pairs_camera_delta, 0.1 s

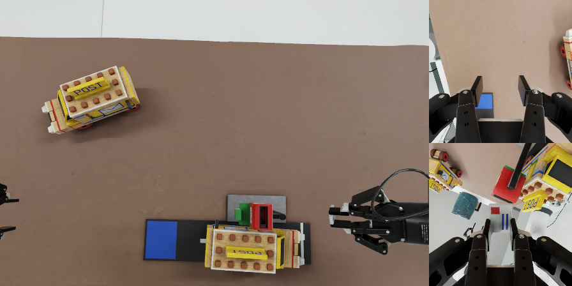R 251 154 570, -86 6 51, 20 96 21, 26. L -414 144 560, -2 15 99, 3 -99 15, 52. Camera 878, 2 -15 -99

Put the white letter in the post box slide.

R: position x=-50 y=+3 z=-5 rotation rx=-9.1 ry=-5.7 rz=+6.3 grip=-26 | L: position x=+0 y=+0 z=+0 rotation rx=+0.0 ry=+0.1 rz=+0.1 grip=-1
